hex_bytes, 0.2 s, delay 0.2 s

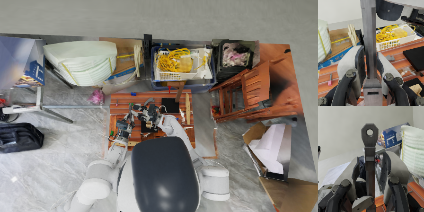R -151 1018 304, -90 -30 32, 25 25 94, 29. L -175 1092 287, 28 -1 96, 96 5 -27, 15. Camera 1325, 0 95 30, 100 0 0

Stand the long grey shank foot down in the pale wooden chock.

80480583A800800800C5F800800800800800800FFF
